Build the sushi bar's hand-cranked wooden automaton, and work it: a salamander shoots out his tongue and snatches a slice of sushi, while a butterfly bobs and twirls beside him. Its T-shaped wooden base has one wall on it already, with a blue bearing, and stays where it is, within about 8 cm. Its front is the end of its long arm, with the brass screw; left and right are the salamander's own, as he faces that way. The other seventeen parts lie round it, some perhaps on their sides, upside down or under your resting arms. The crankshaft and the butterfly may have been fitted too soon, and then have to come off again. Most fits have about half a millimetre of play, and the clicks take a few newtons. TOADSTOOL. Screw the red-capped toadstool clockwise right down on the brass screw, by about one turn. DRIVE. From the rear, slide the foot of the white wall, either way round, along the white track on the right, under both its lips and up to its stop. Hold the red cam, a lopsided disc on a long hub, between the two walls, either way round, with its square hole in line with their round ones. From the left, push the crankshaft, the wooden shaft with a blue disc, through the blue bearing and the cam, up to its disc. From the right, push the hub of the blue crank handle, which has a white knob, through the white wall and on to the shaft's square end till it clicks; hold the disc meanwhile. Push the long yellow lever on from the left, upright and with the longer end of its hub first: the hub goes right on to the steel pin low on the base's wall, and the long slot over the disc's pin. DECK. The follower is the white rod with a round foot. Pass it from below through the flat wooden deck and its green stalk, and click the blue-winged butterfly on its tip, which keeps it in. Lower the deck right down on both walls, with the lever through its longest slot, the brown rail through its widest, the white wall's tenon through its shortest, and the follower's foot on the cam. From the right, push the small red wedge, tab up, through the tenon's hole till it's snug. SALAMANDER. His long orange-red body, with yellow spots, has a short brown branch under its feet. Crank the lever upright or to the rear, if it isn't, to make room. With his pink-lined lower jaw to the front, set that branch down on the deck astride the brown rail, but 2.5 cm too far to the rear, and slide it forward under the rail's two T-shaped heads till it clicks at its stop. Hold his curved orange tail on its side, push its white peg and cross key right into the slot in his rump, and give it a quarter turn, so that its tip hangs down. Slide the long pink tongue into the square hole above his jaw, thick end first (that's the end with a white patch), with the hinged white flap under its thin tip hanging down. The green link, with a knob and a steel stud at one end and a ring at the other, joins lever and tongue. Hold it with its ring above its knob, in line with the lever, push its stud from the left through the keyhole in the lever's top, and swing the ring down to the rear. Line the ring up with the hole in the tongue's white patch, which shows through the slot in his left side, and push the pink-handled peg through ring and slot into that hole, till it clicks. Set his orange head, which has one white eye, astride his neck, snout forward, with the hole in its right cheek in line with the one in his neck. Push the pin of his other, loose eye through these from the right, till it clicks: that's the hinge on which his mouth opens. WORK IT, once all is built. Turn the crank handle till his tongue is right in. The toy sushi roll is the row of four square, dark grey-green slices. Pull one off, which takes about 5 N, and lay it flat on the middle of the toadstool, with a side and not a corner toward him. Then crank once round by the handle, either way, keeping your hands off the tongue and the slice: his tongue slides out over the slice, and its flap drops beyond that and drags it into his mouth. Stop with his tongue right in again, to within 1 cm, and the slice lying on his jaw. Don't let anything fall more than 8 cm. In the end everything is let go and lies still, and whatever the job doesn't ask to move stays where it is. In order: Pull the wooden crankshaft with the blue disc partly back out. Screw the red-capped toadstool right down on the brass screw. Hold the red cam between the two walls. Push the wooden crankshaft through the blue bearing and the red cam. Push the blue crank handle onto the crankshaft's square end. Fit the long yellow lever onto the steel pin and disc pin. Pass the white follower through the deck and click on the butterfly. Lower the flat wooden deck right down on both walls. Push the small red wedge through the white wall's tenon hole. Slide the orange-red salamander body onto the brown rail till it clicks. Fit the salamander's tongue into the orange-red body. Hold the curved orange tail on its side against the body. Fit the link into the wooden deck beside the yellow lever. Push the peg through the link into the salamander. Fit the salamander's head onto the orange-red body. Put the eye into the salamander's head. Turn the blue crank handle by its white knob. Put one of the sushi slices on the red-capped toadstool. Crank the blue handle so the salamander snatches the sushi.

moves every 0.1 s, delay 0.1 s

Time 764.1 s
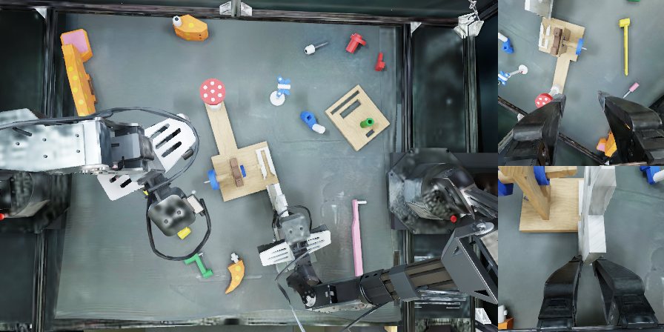C585 R531699235478571567595499531009 L483650259521598495418515445042

R505508504 L521510505497507502500
R505508504 L519510505496506502500
R505508504502501497491 L523515505495508502500
R504506502 L526521507495509502500
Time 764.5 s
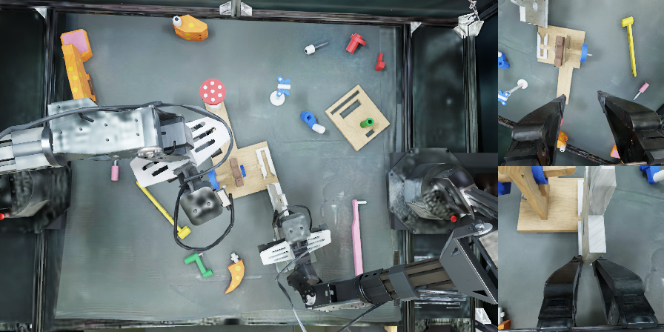C585 R532700235479571568595498531009 L491658261515598488411508454042

R503504502 L518512506496506501500
R501501501 L517512506496506500500
L518514506496507500500
L518516506496507500500
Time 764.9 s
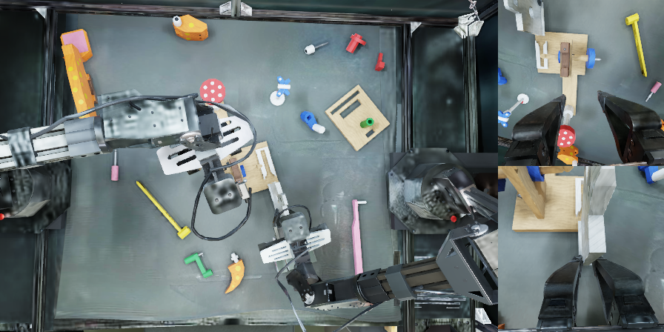C585 R532701236480571568595497531009 L497667262509598482407502463042

L515512506496505499500
L511504504497503499500
L508501504498502498500
L507500503498502498500
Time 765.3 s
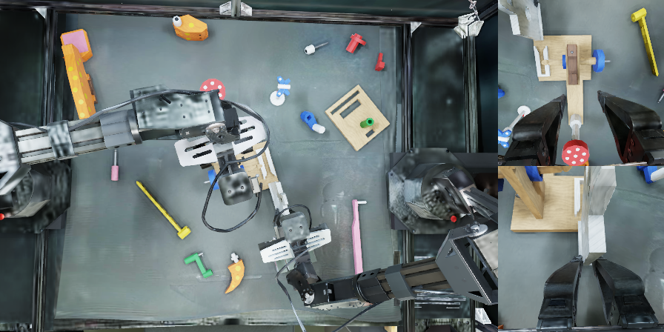C585 R532701236481570568595497530009 L501674263506597478405499468042

L506501502498502497500
L506499502499501497500
L505498502
L504499502499501498500
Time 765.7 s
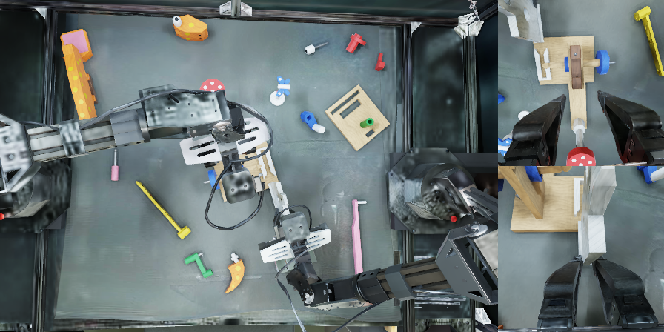C585 R533701236481570568595497530009 L503677263506597477405499469042

L504499501
L503499501
L503495502
L502493501
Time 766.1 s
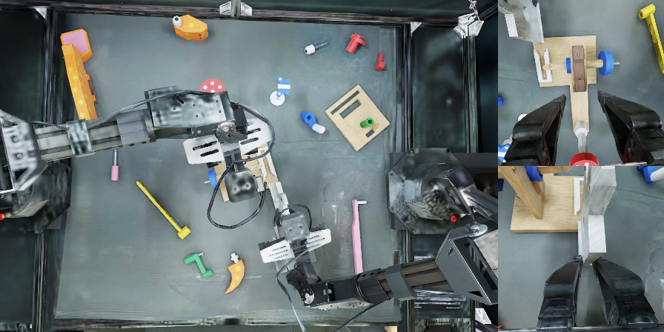C585 R533701236481570568595497530009 L503679263506597477405499470042

L501492501
L501491501
L501491501
L501491501
L500492502
L501491502
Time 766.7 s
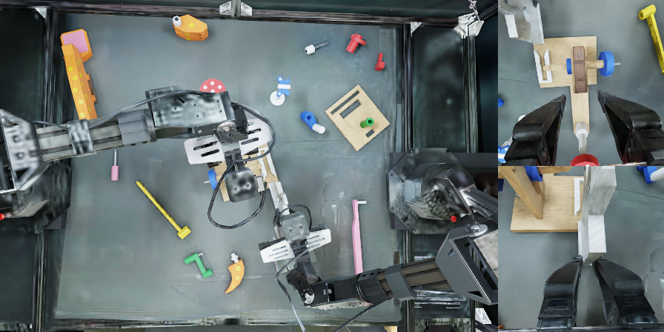C585 R533701236481570568595497530009 L504679263506597476405499470042

L501492501
L501493501
L501495500
L501496500
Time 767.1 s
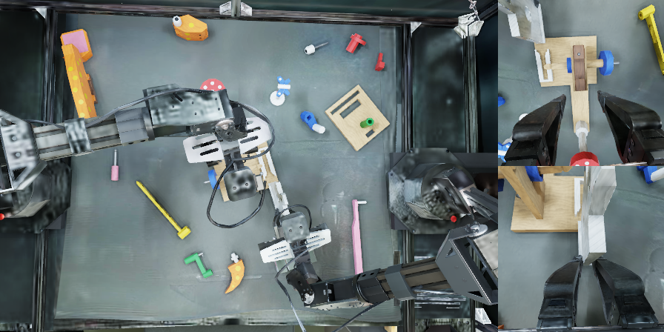C585 R532701236481570568595497530009 L503678263507597476405499470042

L501498500
hold
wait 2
R500502501 L501507498499501500500
R500504501 L502513496
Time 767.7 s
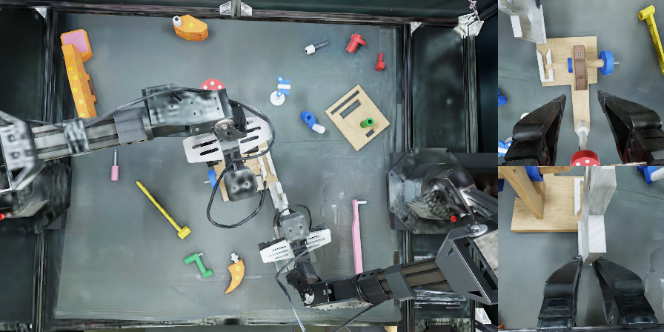C585 R532701236481570568595497530009 L504678263508597476404500471042

R499504502 L502519495
R499504503 L500523494
R499503504 L498522494
R500503505 L497522494499500503500
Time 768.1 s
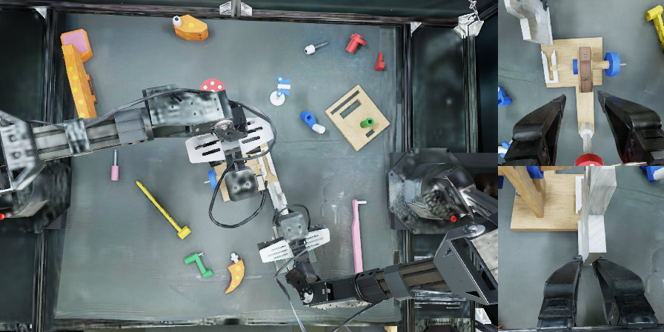C585 R532702236480571568595497531009 L506679263511597476405503470042

R500503505 L496522493499501503500
R500502505 L496522492499501504500
R501502506 L496519493499501504460
R501502507 L496516493499501504460
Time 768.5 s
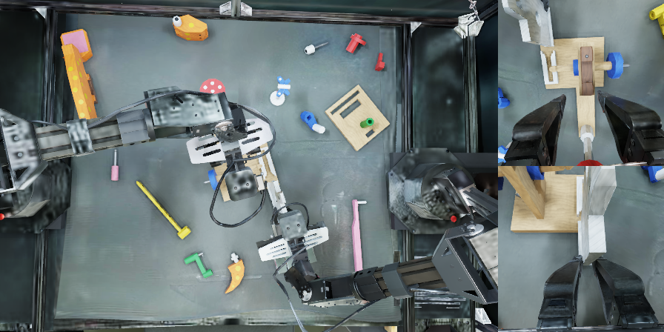C585 R531702237480571568595497531009 L506682263511596476405503470028

R501503508 L496517494499501504472
R501502508 L499518495500500502487
R502502508 L498518495500500502487
R502502508 L498518495500500503487
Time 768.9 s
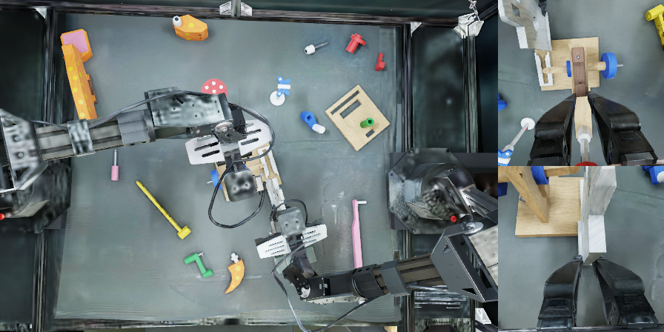C585 R531702238480571568595498531009 L505682263510596475405503470013

R502502506 L498518495500501503490
R502501505 L498517495
R503501506 L498518495500501503490
R503501506 L498518495500500503490
R502501505 L498518495500501503490
R502501505 L498518495500501503490
R502501506 L498518495500500503490
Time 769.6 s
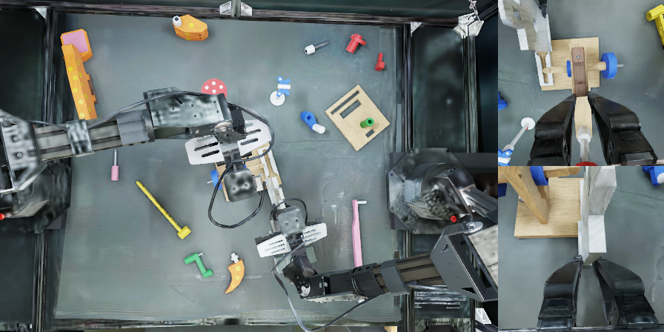C585 R531702239480571568595497531009 L505682263510596476405503470013

R502501506 L499517495
R502501505 L498518495500501503490
R502501505 L498518495500501503490
R502501505 L498518495500500503490
R502501506 L499517495
R502501506 L498518495500501503490
R502500503 L498518495500501503490
R503500501 L498517495500501503490
R503500500 L498518495500500503490
R503500498 L498518496500500503490
R503499497500499500491 L498517495500501503490
R504499495 L498519495500501503490
R505500496 L498518495500500503490
R506500497 L498518495500501503490
R507499497 L498518495500501503490
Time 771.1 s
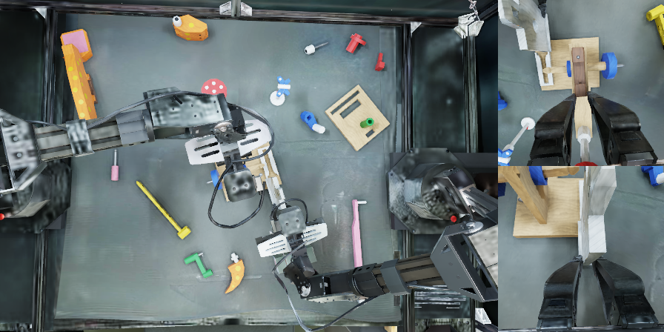C585 R531702239480570568595497531009 L505682263510596476405503470013

R508499498 L498518495500501503490
R506500499 L498517495500501503490
R505500500 L498517495500500503490
R504500499 L498519495500501503490
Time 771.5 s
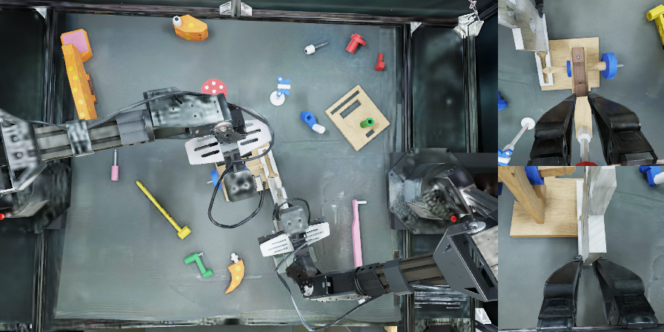C585 R532702239479570568595497532009 L505682263510596476405503470013

R504500499 L498517495500501503490
R504500498 L498517495500500503490
R504501498 L498518495500501503490
R504501498 L498517495500501503490
R503500499 L498518495500500503490
L498517495500500503490
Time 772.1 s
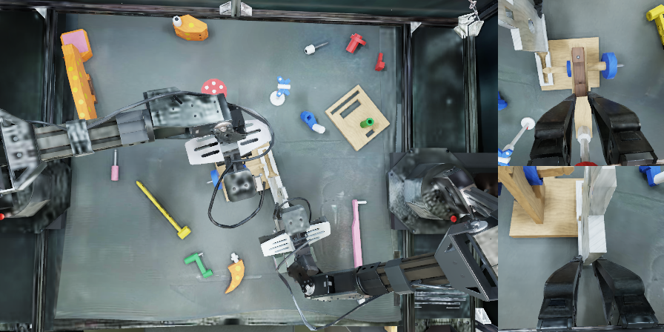C585 R533702239479570568595497532009 L505682263510596476405503470013

L498518495500501503490
L498517495500501503490
L498518495500501503490
L498518495500501503490
L498517495500501503490
L498517495500500503490
L498518495500500503490
R500500500 L498518495500501503490
R499500502 L498518495500501503490
R499501504 L498518495500501503490
R498501506 L498518495500500503490
R499500506 L498518495500501503490
R499501505 L498518495500501503490
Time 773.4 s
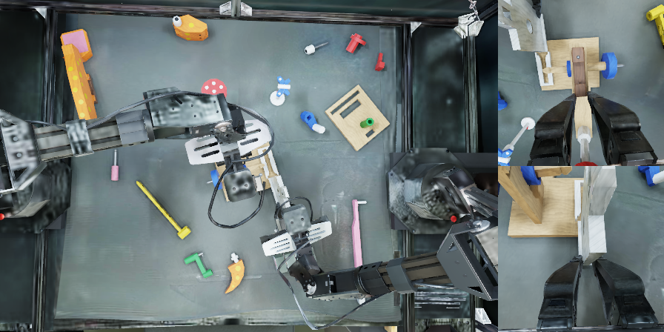C585 R533702239479571568595497532009 L505682263511596476405503470013

R499501504 L498518496500501503490
R499500504 L498518495500501503490
R499500505 L498518495500501503490
R499500505 L498518495500501503490
R499500505 L498518495500501503490
R499501504 L498518496500501503490
R499501503 L498518495500501503490
R500501503 L498518495500501503490
R500501502 L498518495500501503490
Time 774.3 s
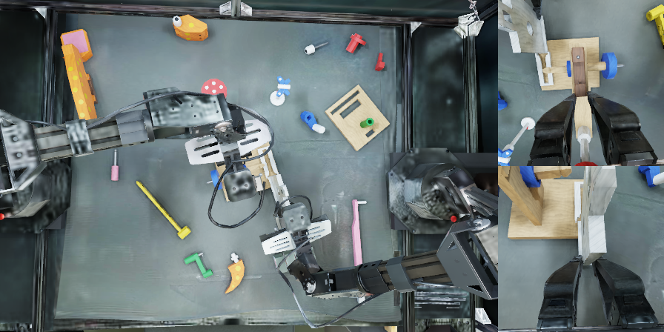C585 R533702240479571568595498532009 L505682263511596476405503470013

L498518495500500503490
L498518495500500503490
L498518496500501503490
L498518495500501503490
L498518496500500503490
L498518495500501503490
R498499505501500500491 L498518495500501503490
R497498510 L498518495500501503490
R496497515502500500491 L498518495500501503490
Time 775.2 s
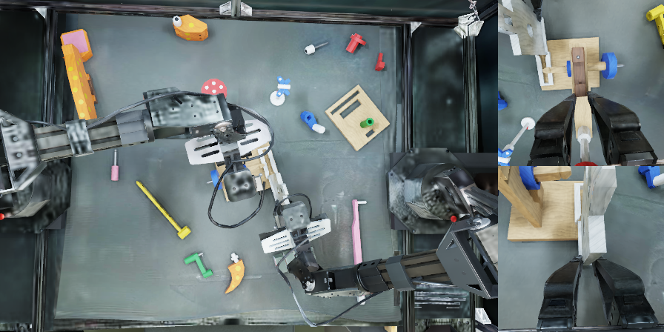C585 R532702242480570568595498531009 L505682263511596476405503470013

R495497515503500501491 L498518495500501503490
R496496510 L498518495500501503490
R496496509 L498518495500501503490
R496496511 L498518495500501503490
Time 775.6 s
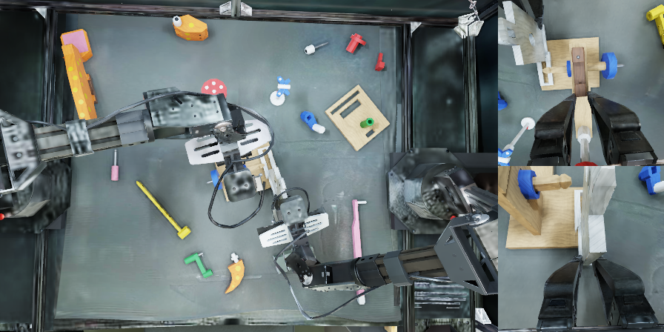C585 R532702244480570568595497531009 L505682263511596476405503470013

R496496512 L498518495500501503490
R496496511 L498518495500501503490
R497497508 L498518495500501503490
R497497508 L498517495500501503490
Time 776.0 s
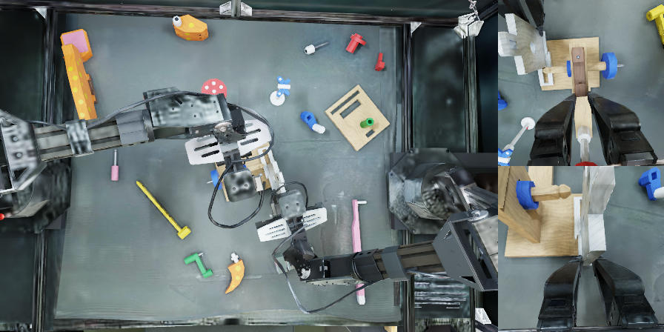C585 R531702247480569569595497531009 L505682263511596476405503470013

R497496510 L498518496500500503490
R496496512 L498518495500501503490
R497497511 L498518495500501503490
R497497507 L498518495500501503490
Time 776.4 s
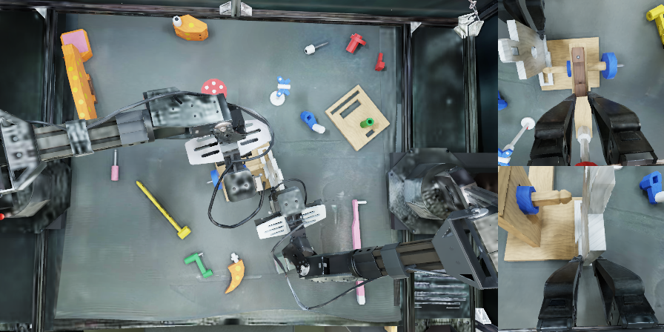C585 R530702250480569569595497531009 L505682263511596476405503470013

R499497502 L498518496500500503490
R500497501 L498518496500500503490
R499497500 L498518496500501503490
R499497500 L498518495500501503490
R500497500 L498518495500501503490
R500497500 L498518495500501503490
R499497500 L498518495500501503490
R499497500 L498518495500501503490
R499497499 L498518495500501503490
R499498500 L498518495500501503490
R499498500 L498518495500501503490
R498497505501500500491 L498518495500501503490
R496497510 L498518495500501503490
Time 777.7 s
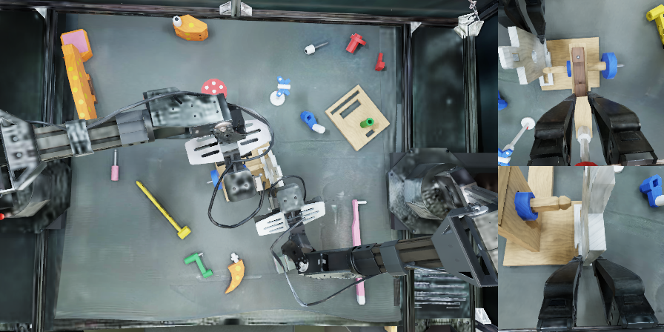C585 R530702250479569570595497531009 L505682263511596476405503470013

R497498510 L498518495500501503490
R496497513502501501492 L498518495500501503490
R495497515 L498518496500501503490
R495497516 L498518495500501503490
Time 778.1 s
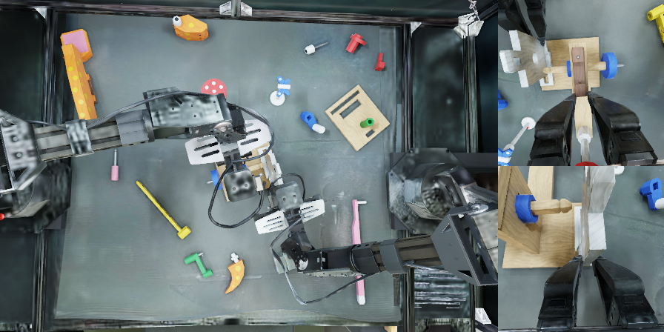C585 R529702252480569570595496531009 L505682263511596476405503470013

R494497516 L497518495500501504490
R494497517 L497518495500501504490
R494498517 L497518494499501504490
R494498518 L497518494499501504490
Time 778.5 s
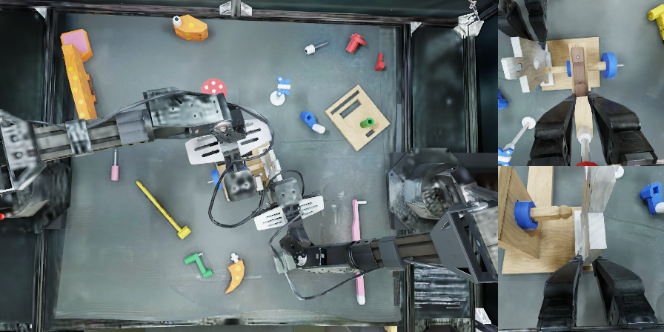C585 R529702254479568570595496531009 L505682263511596476405503470013

R494497516 L497518494500501504490
R496498509 L497518494500501504490
R497497506 L497518495500501504490
R497498506 L497518495500501504490
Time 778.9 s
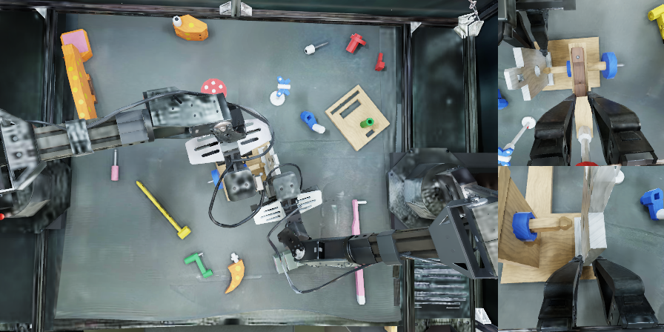C585 R528702256480568570595496531009 L505682263511596476405503469013

R497497506 L497517495500501504490
R497498506 L497517494499501504490
R497498506 L497517494499501504490
R497497506 L497517494500501504490
R498498505 L497517495500501504490
R497498505 L497517495500501504490
R498498505 L497517494499501504490
R497498505 L497517494499501504490
R498498505 L497517494500501504490
R498498505 L498513495500501503490
R497497506 L499508497500501502490
R498499502 L499504499500500501490
R500500499500500500492 L499500500500500500490
R499500499500500500516 L499500500500500500523
R500500500500500500515 L499501500500500500523
R500501499499500500511 L499501499500500500518
R501505493
R502506490 L498501498
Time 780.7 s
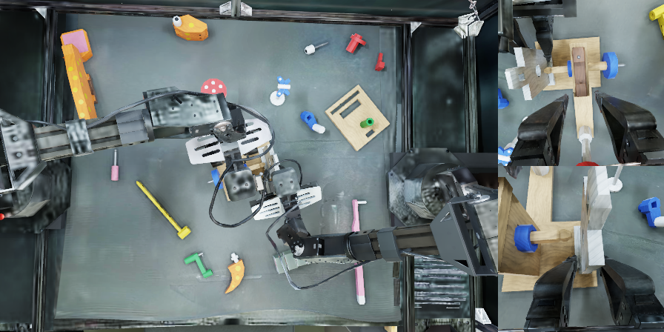C585 R527701259479567572595496531023 L506682263512596476405504469035

R502507490 L499500498
R502506492 L498501499
R503497485 L497490502
R505488478 L496478505
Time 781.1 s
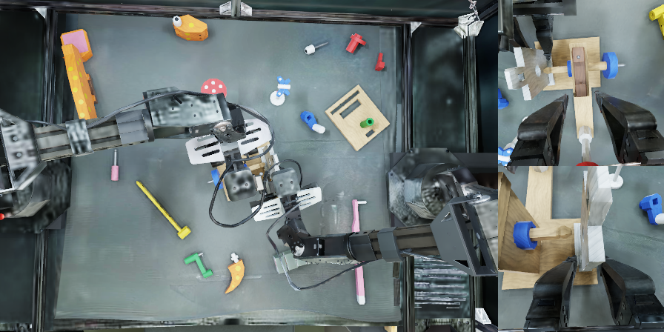C585 R528701257480568571595496530023 L505682263511596476405503470035

R505480475 L497468508
R505477474 L499462511
R503484484 L501472510
R501492492 L501483509
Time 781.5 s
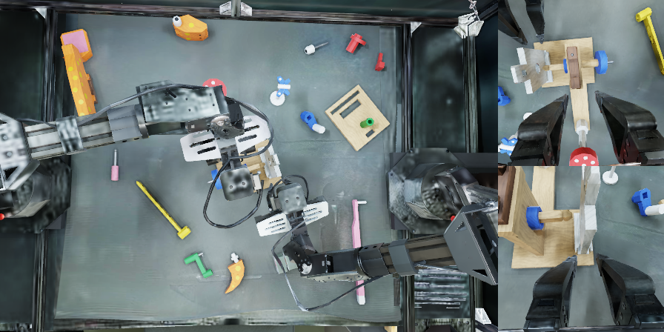C585 R530695249480568570595496531023 L503674264509596475404502471035

R500497497 L502491506
R498497499 L503492506
R499498500 L503492506
R499498500 L503492506
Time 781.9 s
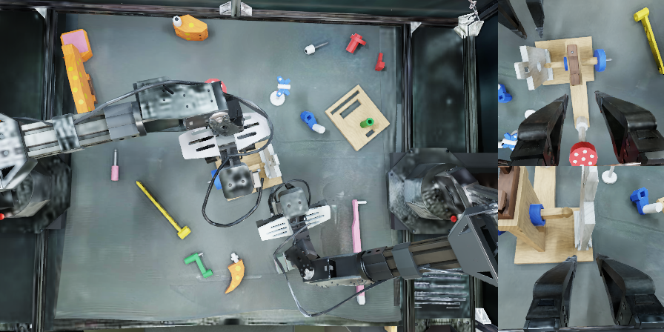C585 R531695249480568570595496531023 L503673264510596475404502471035

R499498499 L502494504
L501496502
hold
hold
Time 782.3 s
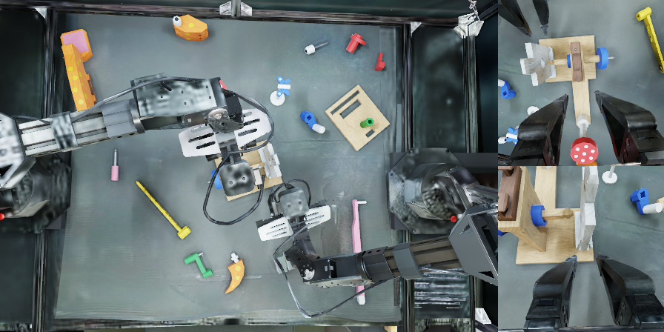C585 R530695249480568570595496531023 L504671265511596476405503470035

hold
hold
R501487493500501500515 L500500500500500500528
R504474485500503501515 L500500500500500500528
R505467480499503501508 L500500500500500500516
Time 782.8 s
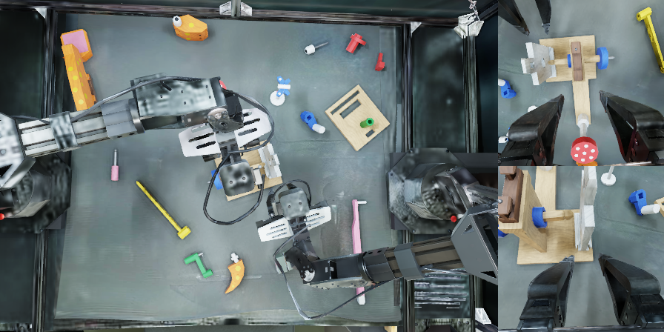C585 R531691247481568571596496529037 L504671265511596476405503470061

R507460496497508501500 L493484492500497495500
R510454515494513500500 L486468482501495489500
R510461531494515501500 L491474477499493487500
R508470537494515502500 L500489474498492489500
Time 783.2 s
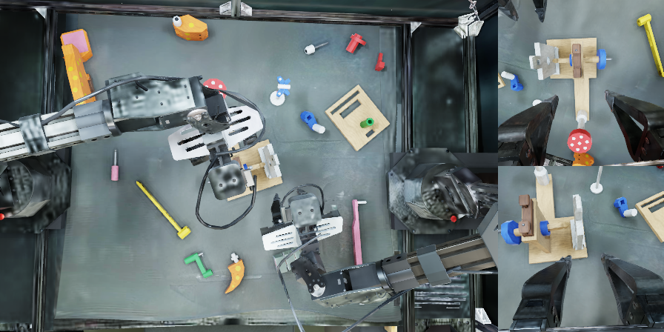C585 R533676249488571569598498519038 L501661263524595478408515463062

R508479537495513501500 L505502474497492491500
R504487525497509501500 L504506480498496494500
R505489525497508501500 L505507482497495495500
R507489530497509501500 L508508482496493494500
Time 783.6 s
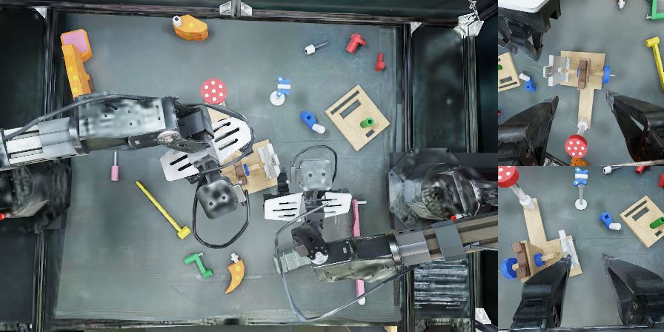C585 R535670259496575567600500507038 L504660258536591479414524454062

R509486538496511502500 L511509479495491492500
R506491527497508501500 L507508483497495495500
R507492526497508501500 L507509484496495495500
R508492530497509500500 L508510483495493494500
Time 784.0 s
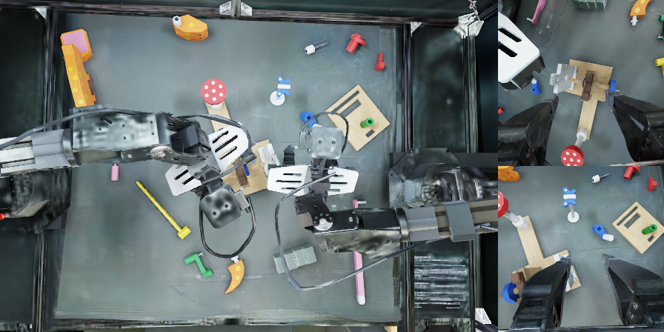C585 R538666269501577564600501497038 L507660254546586480422529445062

R511491539497512500500 L510510481494491493500
R508494529498509500500 L506510484496494496500
R508497528497509500500 L506510485496494496500
R510498531497509499500 L507511485495493494500
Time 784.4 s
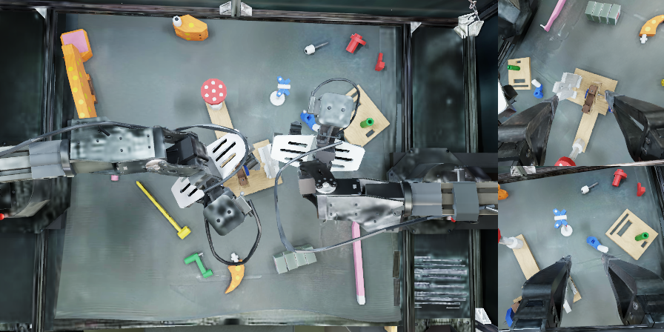C585 R541663279509579560599500486038 L510660250556581481431532436062

R514498540496512498500 L509511483494491493500
R509499528497509499500 L505510485496495496500
R509503528497509498500 L505509486496495496500
R510508530496509496500 L505510487495493495500
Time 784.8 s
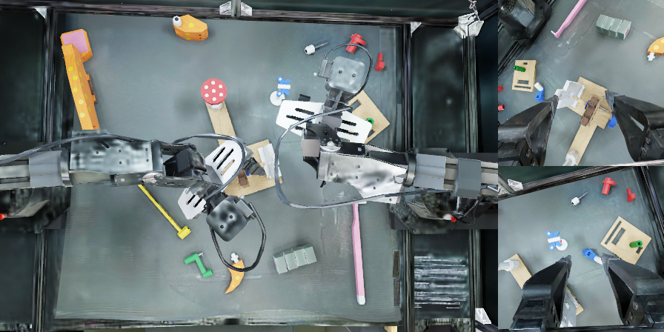C585 R545661290516581556597498475038 L513661247564575482440534428062

R513511539495511495500 L507511486493491493500
R510509529497509497500 L504511487495494496500
R510511527496508497500 L503510488495494496500
R511514529495508496500 L503510489495493495500
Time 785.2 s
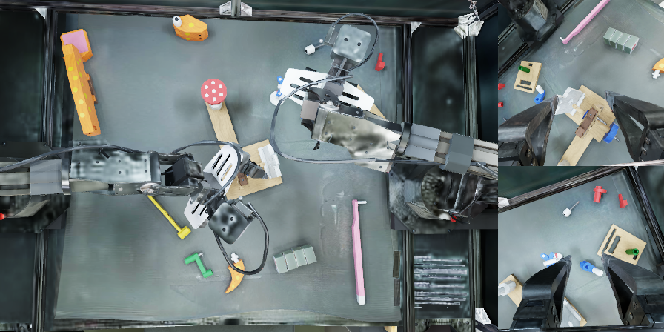C585 R549663300524583550593494465038 L516661245572568485451533419062

R515517537494510495500 L504510488494491494500
R511513528496508496500 L501511489496495497500
R512515526496507497500 L501511490496495496500
R514518526495507497500 L500511491494493495500
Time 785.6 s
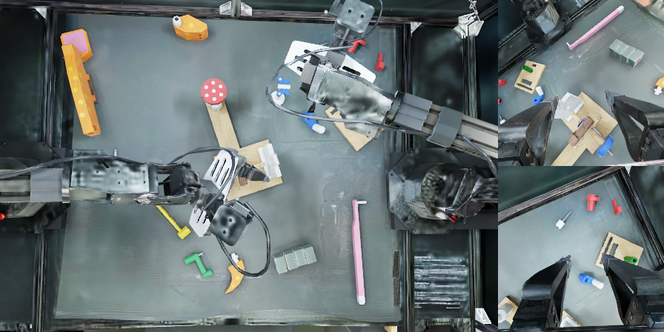C585 R553667310532584543589487457038 L518662243578562488462531413062

R519521533495509497500 L501511490493491494500
R514516525497507498500 L500511491496494496500
R514518523497506498500 L499510492496495496500
R515523523497505498500 L498511493495494495500
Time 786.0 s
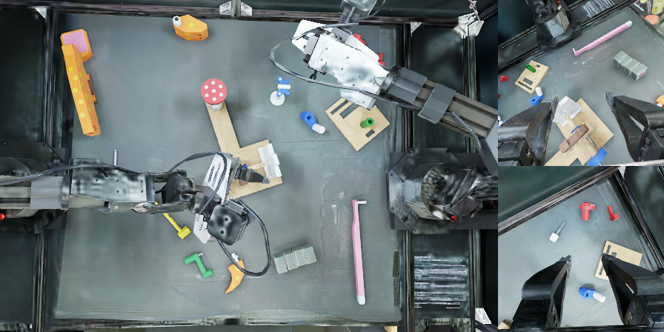C585 R558671318538585536585483451038 L519662242584554492474527407062

R521528528496506498500 L499511492494492494500
R516521520497505499500 L498510493497495496500
R515526515498503499500 L497510493496495496500
R515533512 L495511495495493495500
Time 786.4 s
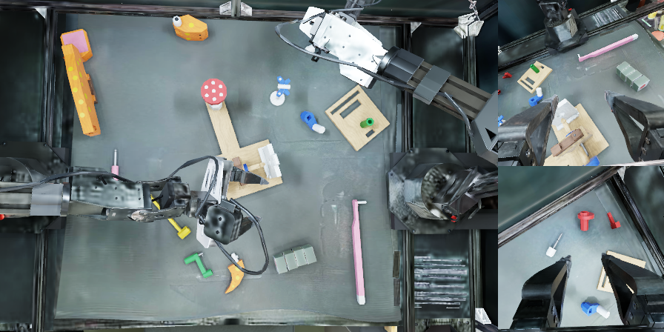C585 R563678325540586532582481447038 L519662241588547497485521404062

R520541513 L495511495494492493500
R518530510 L496511494497496496500
R518531508 L494511495497495495500
R518536508 L491513496495492494500
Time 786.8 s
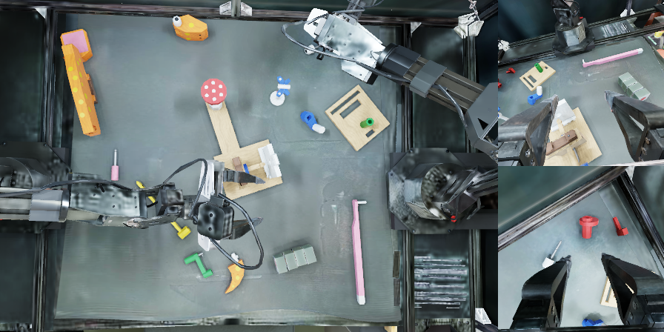C585 R568687329540586532583481447038 L519662242592539503496515401062

R518534508 L491512495496493494500
R513523505 L488513496494492493500
R508513501 L485513499493490490500
R506509499 L480514501492488488500
